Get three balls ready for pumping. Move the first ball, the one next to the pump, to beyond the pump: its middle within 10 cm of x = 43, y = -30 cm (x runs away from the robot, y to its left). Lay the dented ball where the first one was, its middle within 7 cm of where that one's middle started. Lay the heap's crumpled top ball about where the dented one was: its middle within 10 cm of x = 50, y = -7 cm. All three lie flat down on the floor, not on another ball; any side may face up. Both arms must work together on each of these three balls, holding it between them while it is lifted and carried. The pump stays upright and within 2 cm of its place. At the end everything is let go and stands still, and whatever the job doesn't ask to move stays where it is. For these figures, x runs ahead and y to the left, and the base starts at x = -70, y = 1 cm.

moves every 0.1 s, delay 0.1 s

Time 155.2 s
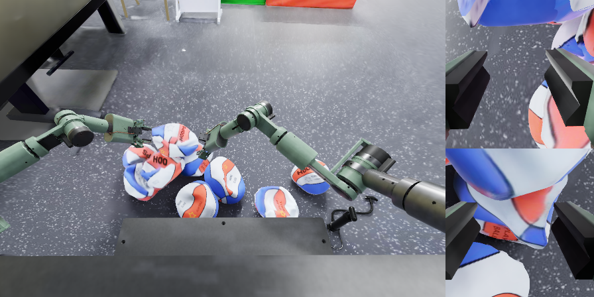C554 R476683383454582534525475594054e577621307 L422679396538579548499552415041e345616294 E500554

R488499503499499500500 L514500497
R489499503 L513499497
R490497502 L510498498
R491495502 L509497498
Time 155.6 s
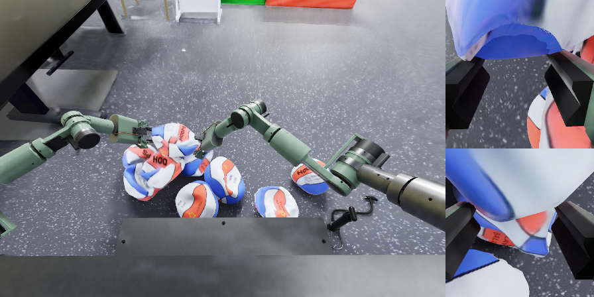C554 R473684384455583532523476594054e572618309 L426679396537580548499552415041e347617294 E500554

R494491502 L508493498
R496487502 L507489499
R503477502 L512480500
R509470502 L518473500
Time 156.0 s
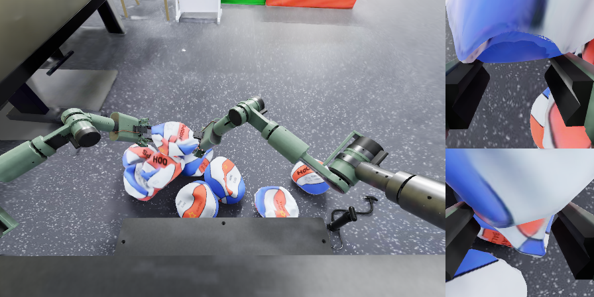C554 R473681384456584532522476594054e572617310 L427675396535580548499552415041e348617296 E500554

R511475503 L519477500
R510482503 L518484500
R504490502 L512492499
R499496502 L507498498
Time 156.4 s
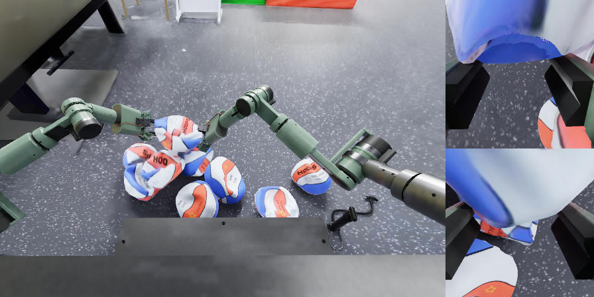C554 R478673385456584532522475594054e576617311 L432667396535580549499552415041e350616300 E500554

R497497501 L505500498
R497497501 L505500498
R496497501 L505501498
R496497501 L504500498
R496497501 L504500498
R497497501 L505500498
R496497501 L505501498
R496497501 L504501498
R496497501 L504500498
R496497501 L505500498
R496497501 L504500498
R496497501 L504500498 B501497495
R497497501 L504500498 B501492489
R497497501 L505501498 B501487484
R496497501 L505500498 B501483481
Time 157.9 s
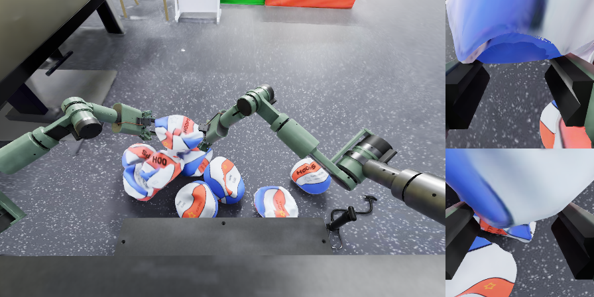C554 R478673385456584532522476594054e577617311 L433667396535580549499553415041e351616300 E500554

R496497501 L504500498 B501481479
R496497501 L504501498 B501481479
R496497501 L505500498 B501481478
R497497501 L505500498 B501481479
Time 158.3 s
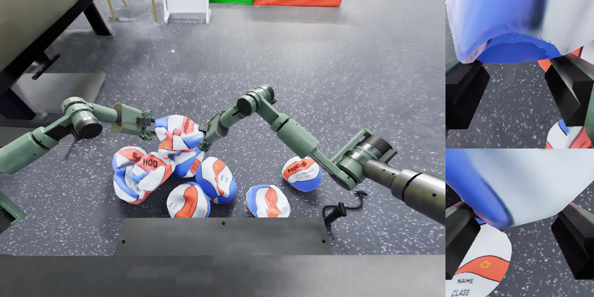C554 R478673385456584532522476594054e577617312 L433667396535580549499553415041e351616300 E500554

R496497501 L504501498 B501481479
R496497501 L504500498 B501481479
R496497501 L504500498 B501481478
R497497501 L504500498 B501481478
